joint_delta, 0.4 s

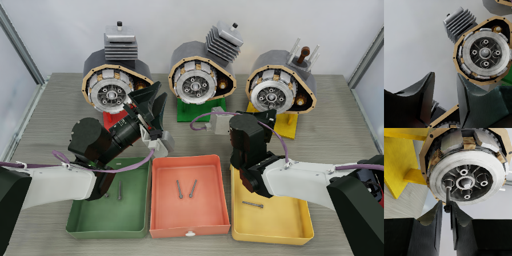R joints 30 109 56 36 47 -79, 471 -200 153, 93 -29 -21, 21 -4 98, 9. L joints -21 105 46 74 30 66, 450 79 247, 61 -76 23, -9 -35 -93, 31. Camera 4 0 709, 60 1 -80, 2 -100 0

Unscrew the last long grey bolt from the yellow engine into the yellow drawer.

R514513489527520390491 L500500500500500500501
